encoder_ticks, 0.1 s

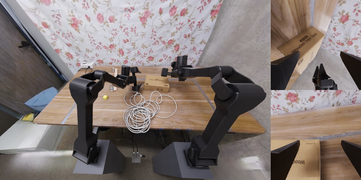R joints 1 110 74 -1 3 8, 535 -248 127, 80 -3 -60, -10 -99 -8, 86. L joints -19 121 70 26 24 -108, 507 1 101, 65 -65 -38, 57 10 81, 86. Camera -48 24 543, 69 3 -72, 3 -100 -1
2061,3299,2886,2041,2079,2139,86,1831,3420,2842,2343,2318,824,86

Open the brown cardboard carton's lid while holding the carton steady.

2063,3347,2888,2096,2082,2147,86,1831,3420,2842,2343,2318,824,86
